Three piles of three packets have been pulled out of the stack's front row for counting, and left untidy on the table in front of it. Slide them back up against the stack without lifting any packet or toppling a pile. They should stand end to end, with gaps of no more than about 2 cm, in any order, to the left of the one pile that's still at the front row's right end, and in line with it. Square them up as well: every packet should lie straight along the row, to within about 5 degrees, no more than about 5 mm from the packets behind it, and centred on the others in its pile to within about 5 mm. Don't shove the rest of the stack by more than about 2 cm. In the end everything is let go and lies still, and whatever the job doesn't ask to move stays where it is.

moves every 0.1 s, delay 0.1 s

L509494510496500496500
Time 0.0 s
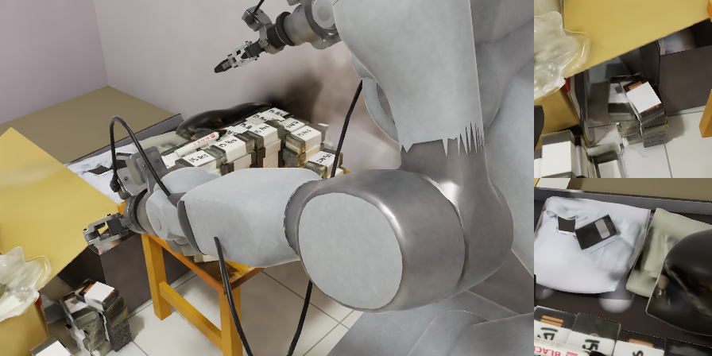C534 R477612529429557541551502586101e604571442 L435646430446560560575502566100e528561321

L518488520493499491500
L519478531495500492500
L519479531495500492500e490508513
L522483529493499491500e486509516
L521483529494500492500
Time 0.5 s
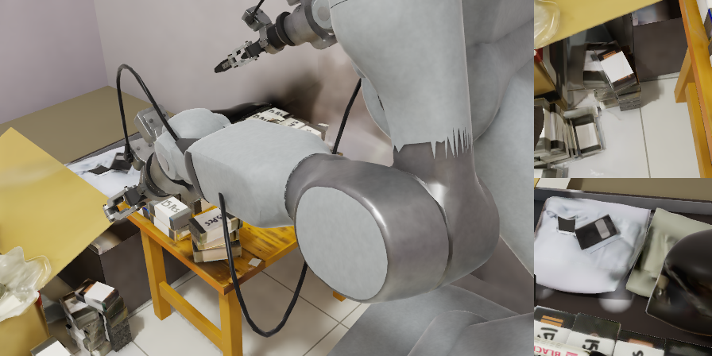C534 R477612529429557541551502586101e604571442 L444642438456575549574499568100e525563326

L522485531494500492500
L524489529493499491500e395494498
L524492526490502491500e396491509
L530494527489503490500e417493528
L528494528490503491500e441496539
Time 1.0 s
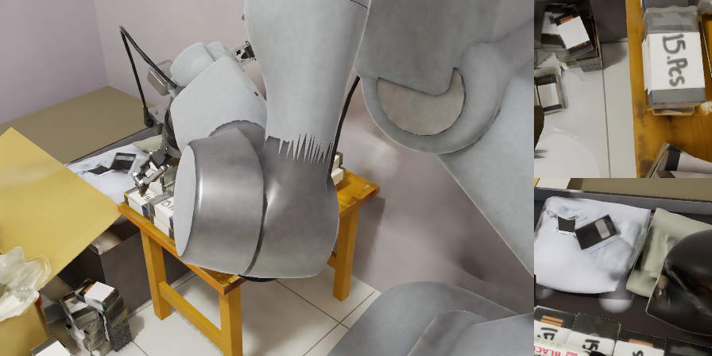C534 R477612529429557541551502586101e604571442 L456638450470587538571494570100e499564332

L522495527492502493500
L523500524492500493500
L527502524492500491500
L525502523493500491500e483499541
L523503521495500495500e489499534
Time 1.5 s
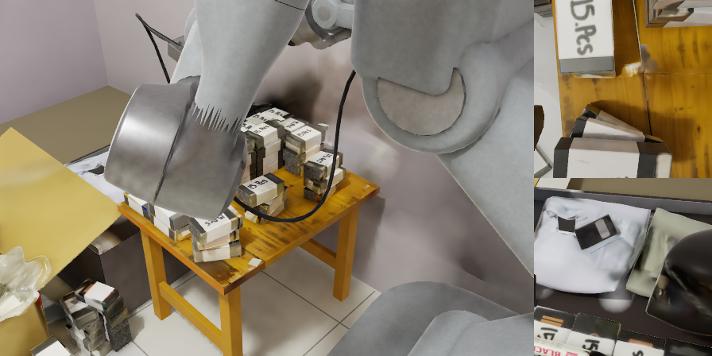C534 R477612529429557541551502586101e604571442 L471638462486596524570492571100e483564352

L526506519496500497500
L530509516497501497500
L529511513e497499519
L529512510e493496516
L527511508
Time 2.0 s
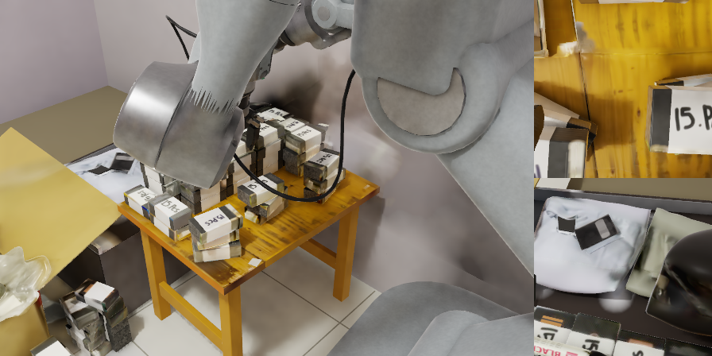C534 R477612529429557541551502586101e604571442 L484641470491598519569492572100e481565365

L519507506
L515508502e490495508
L515509499e485493508
L511508498
L510507499
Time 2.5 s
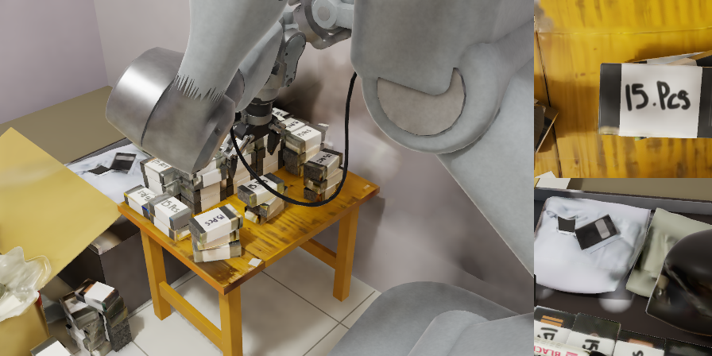C534 R477612529429557541551502586101e604571442 L493645472491598520569492572100e479563370

L509506500e491495507
L510505500e488493508
L504503500
L505504499
L507505499
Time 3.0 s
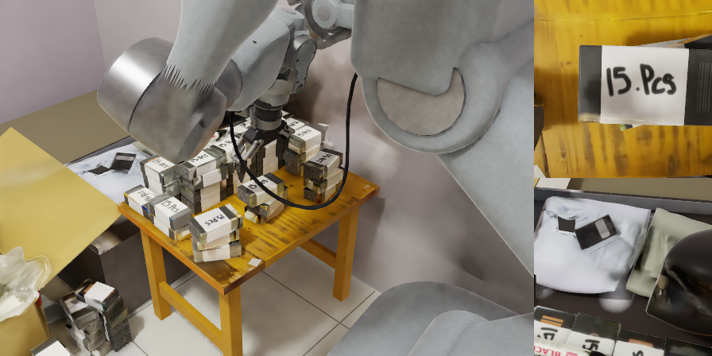C534 R477612529429557541551502586101e604571442 L497647472491598519570492571100e476562372

L507504500e494496506
L504502499e492495505
hold
hold
hold
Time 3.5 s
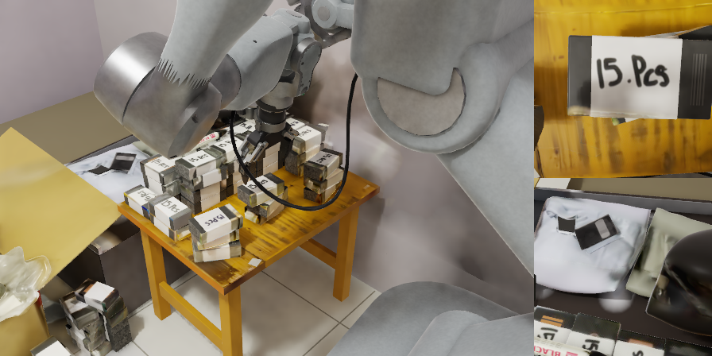C534 R477612529429557541551502586101e604571442 L499648472491598519570492571100e475561374

hold
L497509503495497497500
L493518507491494495500
L490523507491496497500
L493527502491498498500e500493529
L502521503494499499500e499492525
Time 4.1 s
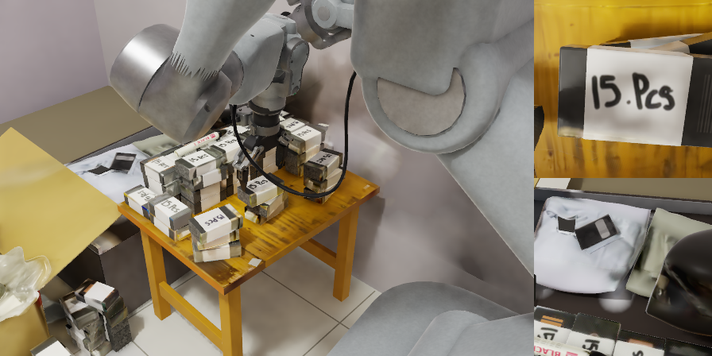C534 R477612529429557541551502586101e604571442 L498654474495599510566496575100e477561381

L503511510
L507506509
L506505506
L501514503e499496509
L501521501e500496509
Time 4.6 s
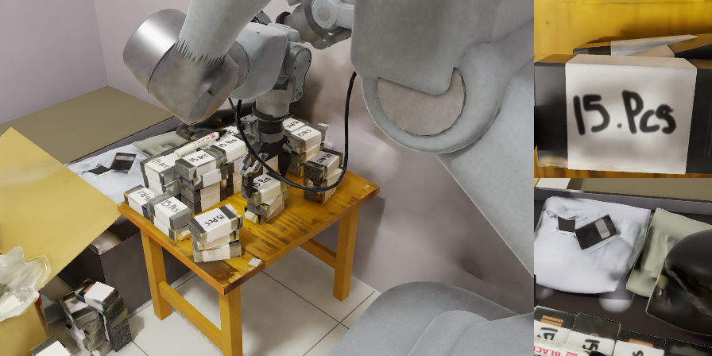C534 R477612529429557541551502586101e604571442 L501661477497600505566498575100e479559390

L497522498
L498518499
L500515499
L501512498
L501510498
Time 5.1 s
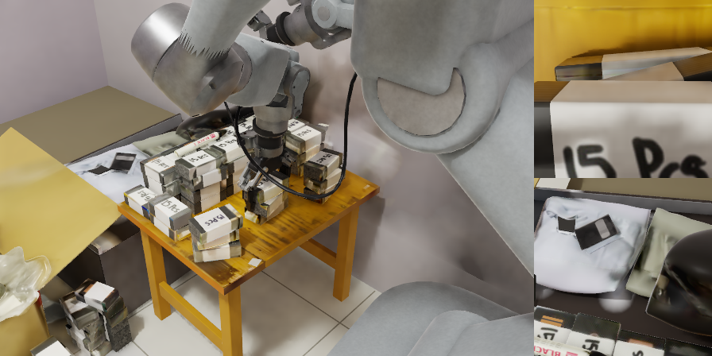C534 R477612529429557541551502586101e604571442 L500670477496600505566499575100e480558393

L501507499
L502504499500500500484
L502502499500500500484
L502501500500501500488
L501501499500501500495
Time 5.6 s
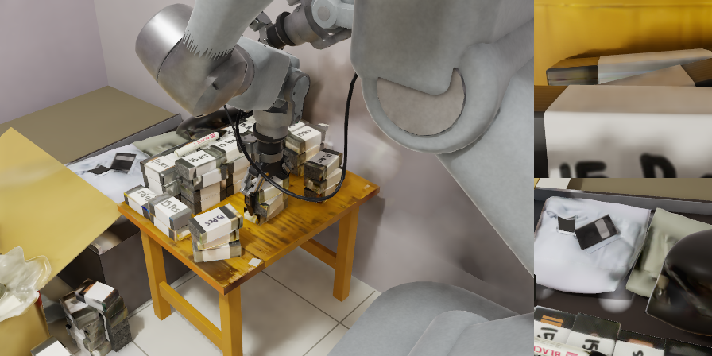C534 R477612529429557541551502586101e604571442 L501672477496600505566499575090e481558394

L501501499500500500495
L501501499500500500495
L500501502500502500505
L499501504500503500500
L497501505500504500500
L495500506500504500500e493492510
L496500504e494493508
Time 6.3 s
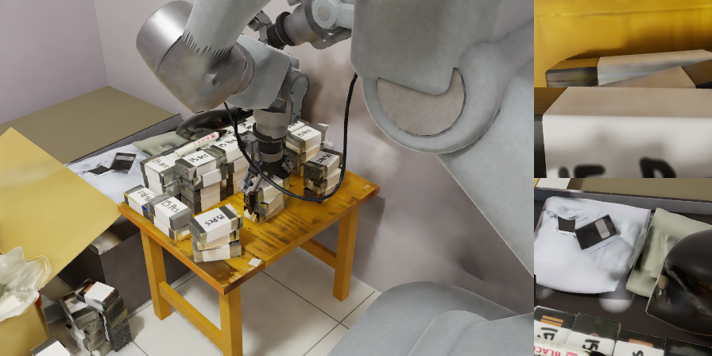C534 R477612529429557541551502586101e604571442 L501672478497600505569499572090e481558395

L496500503
L498500501
L498499501
L498499501
L498499501
L498499501
L498500501
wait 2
